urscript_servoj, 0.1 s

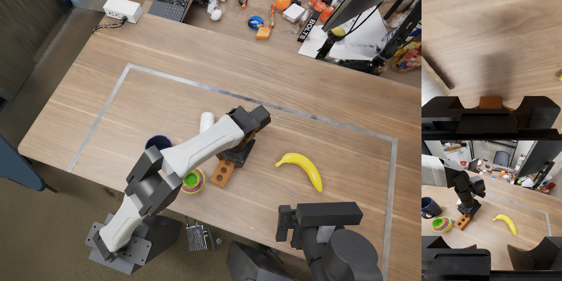R joints 18 49 59 -48 1 -5, 232 -184 221, 75 22 -63, 34 -94 8, 74. L joints -33 135 116 -70 1 -23, 342 4 23, 0 -2 -100, -17 -99 2, 44. Camera 160 2 770, 30 10 -95, 32 -95 0
servoj([0.3059, 0.8591, 1.0272, -0.8456, 0.0200, -0.0925]) # right
rq_move(0) # right
servoj([-0.5791, 2.3629, 2.0203, -1.2189, 0.0202, -0.4040]) # left
rq_move(103) # left

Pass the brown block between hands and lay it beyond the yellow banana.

servoj([0.6116, 0.7289, 0.9223, -0.9466, 0.1978, -0.0517]) # right
servoj([-0.5789, 2.3305, 2.0163, -1.2249, 0.0215, -0.4042]) # left
rq_move(122) # left
